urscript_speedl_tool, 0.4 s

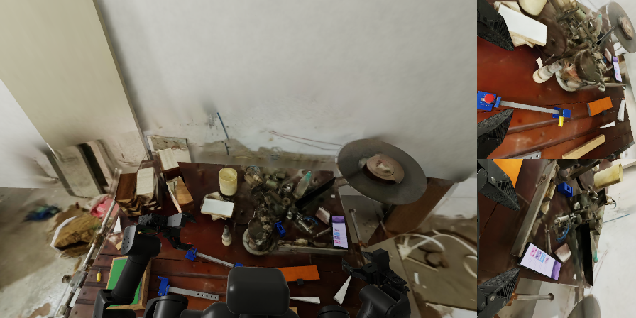R 508 1101 431, -25 60 76, 95 -1 32, 95. L -177 1046 497, 63 76 15, -3 22 -98, 95. Camera 1226, 1 74 68, 100 -1 0

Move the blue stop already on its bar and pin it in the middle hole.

speedl(in_tool([0.000, 0.000, 0.000, 0.00, 0.00, 0.00]), a=5) # right
rq_move(0) # right
speedl(in_tool([-0.020, 0.150, 0.223, -0.74, 0.30, 0.16]), a=5) # left
rq_move(0) # left
